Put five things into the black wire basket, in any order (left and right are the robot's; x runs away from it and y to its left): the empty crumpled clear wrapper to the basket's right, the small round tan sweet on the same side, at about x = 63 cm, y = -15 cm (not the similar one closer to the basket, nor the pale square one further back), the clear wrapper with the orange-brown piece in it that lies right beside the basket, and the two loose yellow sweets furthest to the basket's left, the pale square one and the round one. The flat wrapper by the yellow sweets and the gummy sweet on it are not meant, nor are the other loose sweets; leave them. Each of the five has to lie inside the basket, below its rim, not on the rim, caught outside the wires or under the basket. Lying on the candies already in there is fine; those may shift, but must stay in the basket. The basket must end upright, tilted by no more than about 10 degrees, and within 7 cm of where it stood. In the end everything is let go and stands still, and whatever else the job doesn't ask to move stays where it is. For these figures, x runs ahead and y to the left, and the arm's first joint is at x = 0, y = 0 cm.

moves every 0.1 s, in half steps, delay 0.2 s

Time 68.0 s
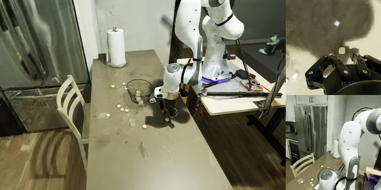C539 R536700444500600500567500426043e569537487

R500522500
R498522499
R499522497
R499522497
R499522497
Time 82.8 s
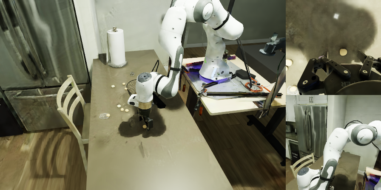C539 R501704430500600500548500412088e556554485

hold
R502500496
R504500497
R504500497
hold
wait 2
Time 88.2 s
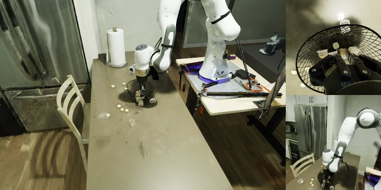C539 R496693491500600501512501401022e558535511

R496522503
R496516503
R496510503
R497504501
hold
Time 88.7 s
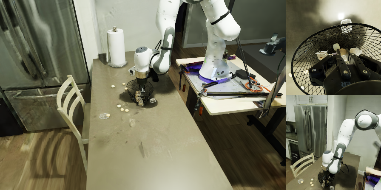C539 R496697492500600501511501401022e556537511

hold
hold
hold
hold
hold
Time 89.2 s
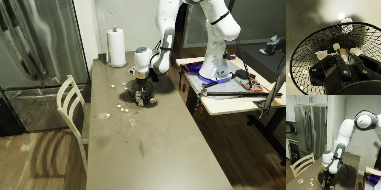C539 R496697492500600501513501401022e556537511

hold
hold
hold
R502500496
R502500496
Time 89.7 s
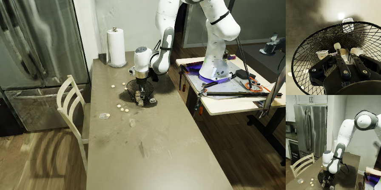C539 R496697492500600501514501401022e556537511

R502486496498500499540
R501474498498500499540
R496444507500500500540
R491416513500500500540
R480384535501508498540
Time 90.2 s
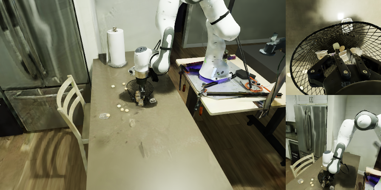C539 R495697492500600500513500401035e556537512

R477362553502514496539
R473374569503520495530
R472394576503520495521
R470418575503522495512
R480446555503516495500
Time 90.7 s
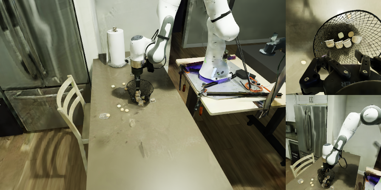C539 R487680499498600499506499400081e562529517

R475464557503518495500
R470474563501520494500
R460478574501524494500
R464482565503520495500
R460498565503520495500
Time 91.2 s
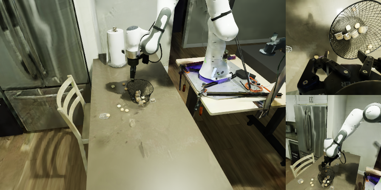C539 R481672510498600499494499400088e565526521

R456514563503520495500
R451524569503524495500
R459524558503520495500
R457534557501522494500
R458544555501524494500
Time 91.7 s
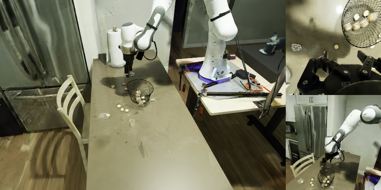C539 R473672522498600499482499402088e562529525

R454552559501526494500
R461546550503522495500
R465558542503520495500
R467566537503518495500
R467576537503520495500
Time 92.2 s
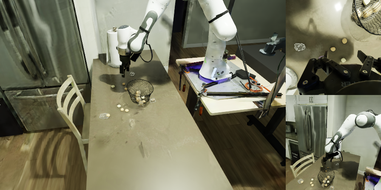C539 R465680533498600499471498404088e554537528

R472564533503516495500
R475564527504512497500
R478560520504508497500
R480554517503506499500
R482548513504506500500
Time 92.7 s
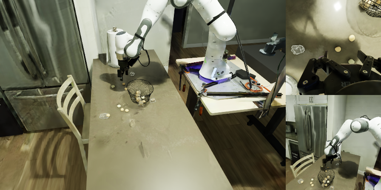C539 R462692538500600498464498407088e548546530

R483540511504504500500
R486532509
R487526507
R489522508
R489520508
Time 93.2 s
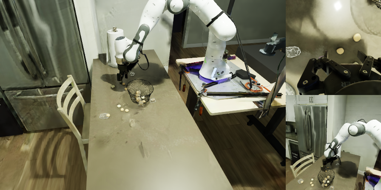C539 R460700539500600498464499407088e544553531

R492520507
R492520507
R494514508
R494508508
R495504506
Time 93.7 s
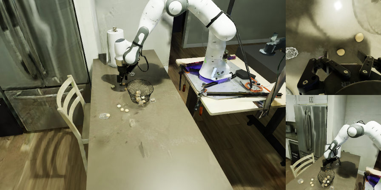C539 R460704539500600499464499407088e543556531

R495500506
R495500506
R495500506
R495500504
R495500504
R497500505
R497500505
R497500505
R497500505
R497500505
R497500505
R497500505
hold
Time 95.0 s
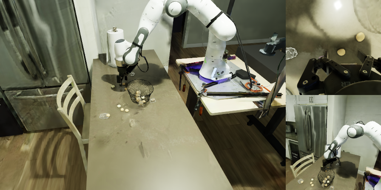C539 R459704540500600499463499407088e542557531

hold
hold
hold
hold
hold
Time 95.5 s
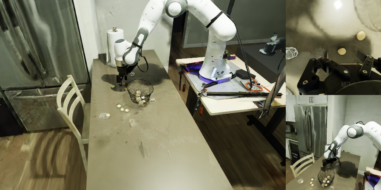C539 R459704540500600499462499408088e542557531

hold
hold
hold
hold
hold
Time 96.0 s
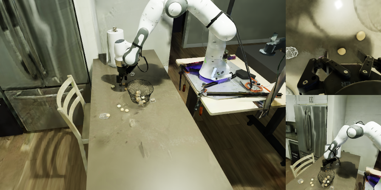C539 R459704540500600500462500407088e542557530

hold
R501502498498500499460
R501502498498500499460
R501502498498500499460
R501502498498500499460
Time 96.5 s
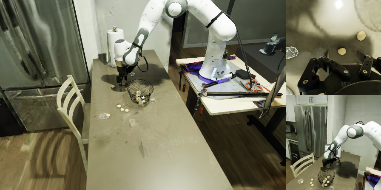C539 R459704540500600500462500407081e542557530

R501500498498500499460
R501500498498500499460
R501500498498500499460
R501498498498500499463
R501498498498500499472
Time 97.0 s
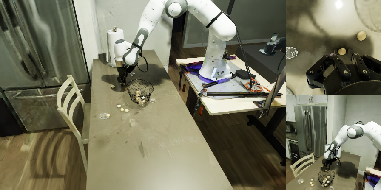C539 R459705540500600500462500407033e542558530

R503500499498500499476
R503500499498500499476
R503482499498500499476
R504464497
R506430492
R514398487
R530366473498490499490
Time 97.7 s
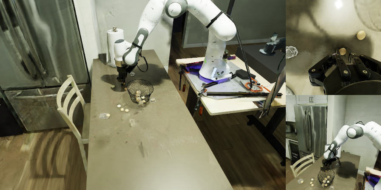C539 R458704540500600500462500407024e543556530

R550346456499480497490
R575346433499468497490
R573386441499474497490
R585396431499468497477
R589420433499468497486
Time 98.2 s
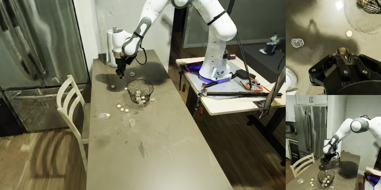C539 R459684535499600501469500405018e549544528

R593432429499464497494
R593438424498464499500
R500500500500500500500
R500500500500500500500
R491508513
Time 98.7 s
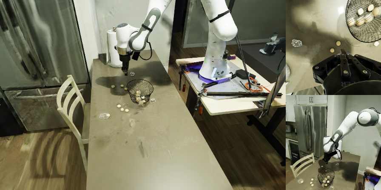C539 R468672523500600501486501401000e558532525

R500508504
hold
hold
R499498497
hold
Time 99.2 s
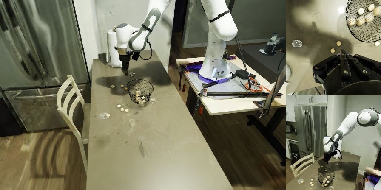C539 R468673524501600501484501401000e558533525

R490508506500500500540
R480518517498502499540
R466540530498508499540
R457562539498512499540
R464558535498512499540
R466572527497514501540
